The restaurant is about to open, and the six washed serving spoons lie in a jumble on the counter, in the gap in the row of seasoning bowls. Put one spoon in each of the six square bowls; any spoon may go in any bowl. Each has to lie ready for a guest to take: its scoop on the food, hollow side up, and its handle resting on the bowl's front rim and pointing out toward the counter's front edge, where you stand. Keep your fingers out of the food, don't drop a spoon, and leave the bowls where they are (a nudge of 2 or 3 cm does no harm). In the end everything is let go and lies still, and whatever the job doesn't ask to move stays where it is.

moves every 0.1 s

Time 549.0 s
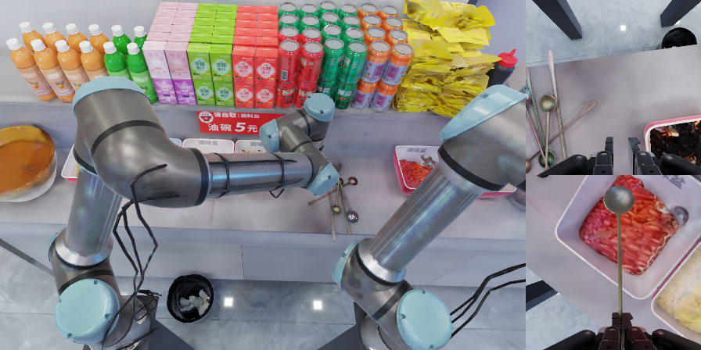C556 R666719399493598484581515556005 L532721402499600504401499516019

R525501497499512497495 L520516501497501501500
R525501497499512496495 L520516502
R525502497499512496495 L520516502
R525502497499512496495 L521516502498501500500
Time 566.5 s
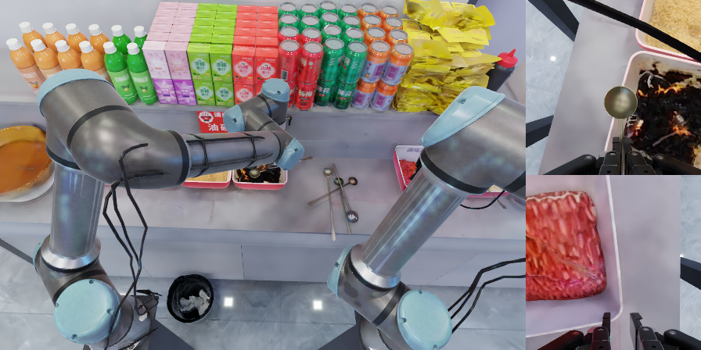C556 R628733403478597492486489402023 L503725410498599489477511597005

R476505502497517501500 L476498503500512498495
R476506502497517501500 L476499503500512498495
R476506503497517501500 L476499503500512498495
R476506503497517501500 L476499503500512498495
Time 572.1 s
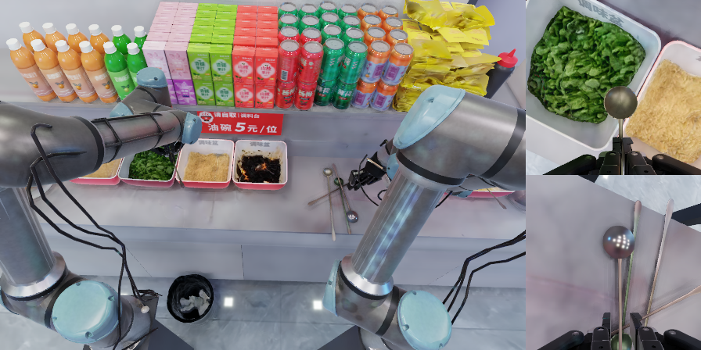C556 R580751408462593498410463479023 L421725419500599488592505539005

L476505503500512498495
L476505503500512499495
L476507502500512499495
L476508502500512499495
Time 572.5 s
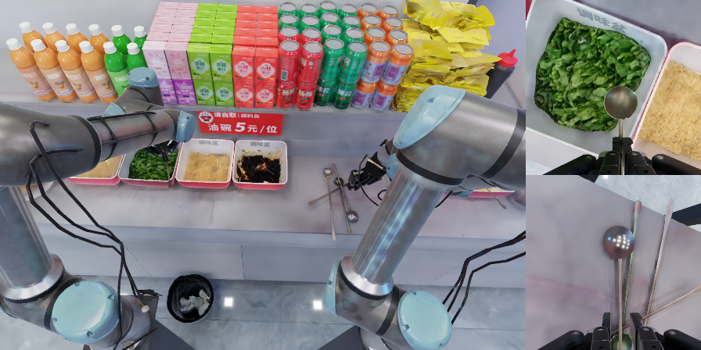C556 R581751408462593498410463479023 L416726420500599488596504529005

L476509502500512499495
L476510502500512499495
L477510502500511499495
L478512502500511498495
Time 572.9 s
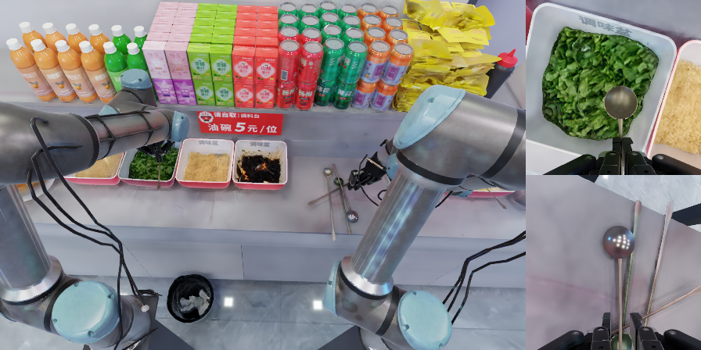C556 R581751408462593498410463479023 L410728420500599488598503520005

L478513502500511498495
L479514502500512498495
L480514502500511499495
L482514502500511499495
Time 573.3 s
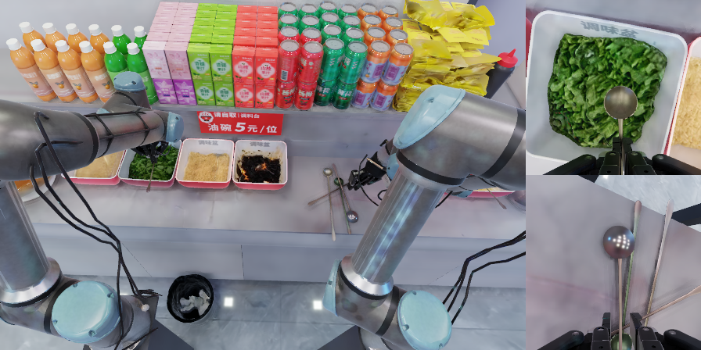C556 R581751408462593498410463479023 L405731421500599489599501511005

L485512502500509499495
L486512502500507499495
L488512501500506499495
L489512501500505500495
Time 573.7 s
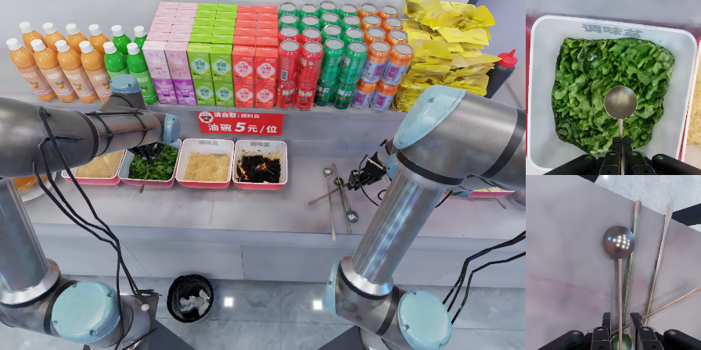C556 R581751408462593498410463479023 L401733421500599489600500504005

L491512501500504500495
L492511501500504500495
L492510501500503500495
L493509501499503500495
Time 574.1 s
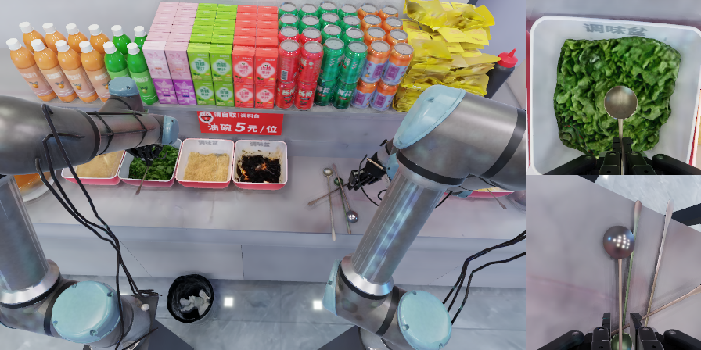C556 R581751408462593498410463479023 L399735421500599489600500501005

L493509501
L494508501499502500495
L496506502
L497506502
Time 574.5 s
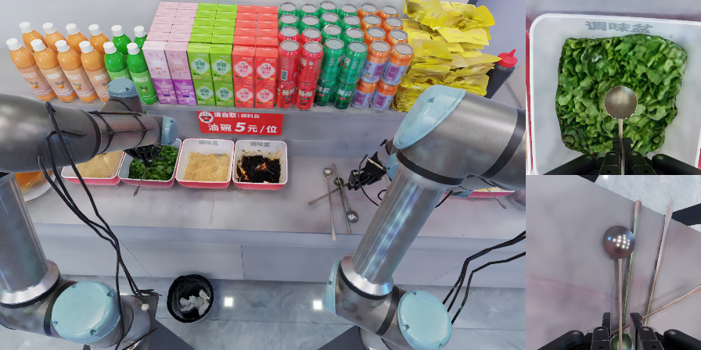C556 R581751408462593498410463479023 L398737421500599488600500499005

L498505502
L498506502
L498506501
L498506501
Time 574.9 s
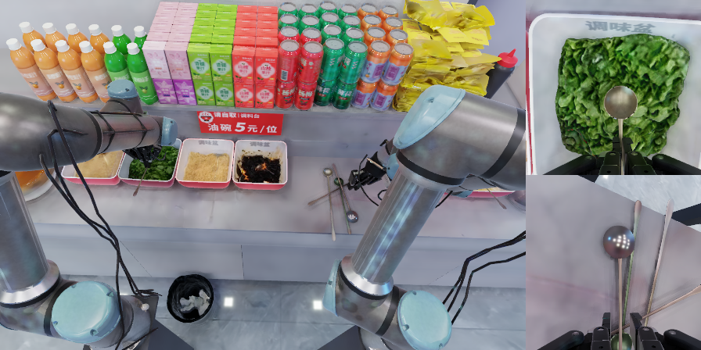C556 R581750408462593498410463479023 L398738421500599488600500499005

L499506501
L499506500
L499506500
L499506500
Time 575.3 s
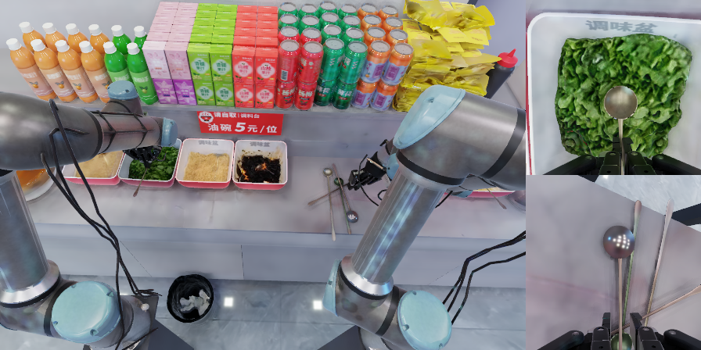C556 R581750408462593498410463479023 L397739421500599488600500499005

L499505500
L499505501
L499505501
L499505501
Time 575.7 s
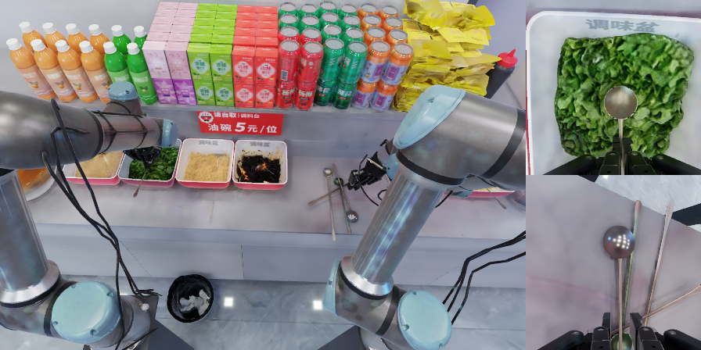C556 R581750408462593498410463479023 L397740421500599488600500499005

L499505500
L499505500
L500504500
L500503500
